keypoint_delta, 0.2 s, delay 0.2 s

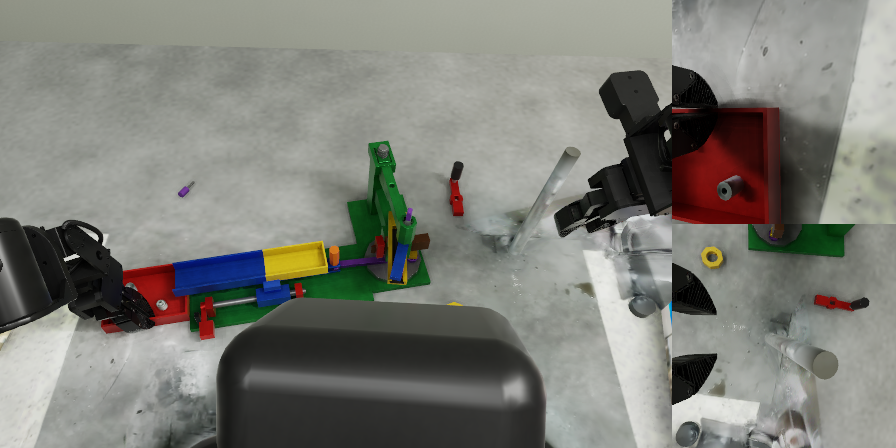R 346 621 449, -7 95 30, 98 2 17, 35. L -317 811 389, 25 97 5, -17 0 98, 4. Camera 833, 0 81 59, 100 0 0

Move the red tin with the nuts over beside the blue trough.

R500500500496500499505500501 L500500500498500520504500481
